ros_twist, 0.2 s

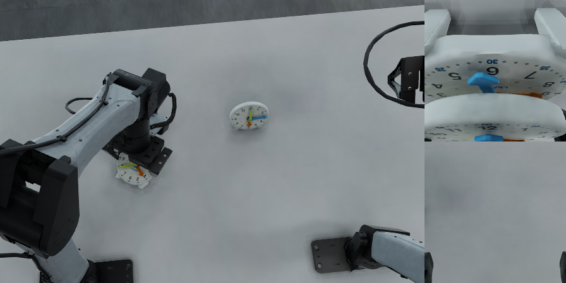R 277 -345 302, 47 0 -88, 1 -100 0, 98. L 242 174 40, -29 17 -94, -51 -86 0, 92. Camera 55 20 802, 28 -3 -96, -10 -100 0

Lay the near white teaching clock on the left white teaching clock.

right_twist: {linear: {x: 0.000, y: 0.000, z: 0.000}, angular: {x: 0.00, y: 0.00, z: 0.00}}
right_gripper: {position: 0.098}
left_twist: {linear: {x: 0.000, y: 0.000, z: 0.000}, angular: {x: 0.03, y: -0.01, z: -0.01}}
left_gripper: {position: 0.098}
